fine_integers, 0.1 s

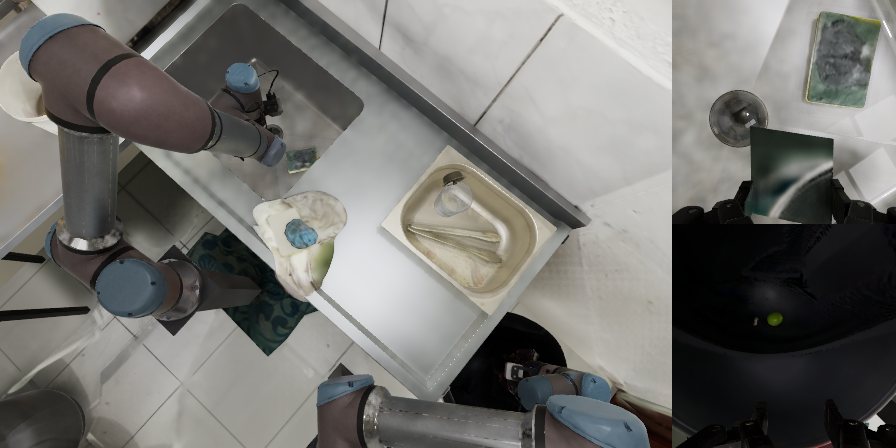R 438 -549 644, -17 24 -96, -98 -4 17, 49. L 455 476 724, -14 -2 -99, -51 -85 9, 63. Camera 264 -24 1893, 13 12 -98, 66 -75 0
43783,-54898,64403,-21854,21379,4555,4904,45516,47624,72419,29601,-8325,-1998,6305

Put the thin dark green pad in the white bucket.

43789,-54891,64399,-21856,21387,4551,4887,42498,51205,82955,28823,-10881,-2157,2325
